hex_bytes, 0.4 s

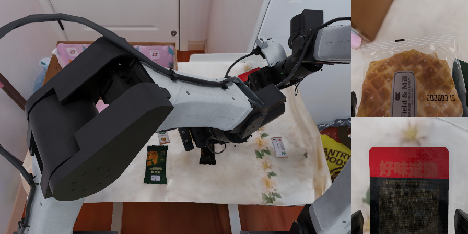R 242 547 437, -17 91 38, 90 -1 44, 86. L 62 540 302, -24 84 49, 91 2 41, 98. Camera 570, 0 86 52, 100 0 0

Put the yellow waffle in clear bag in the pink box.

7FD8008008008008001F27FC7FE805800800800008
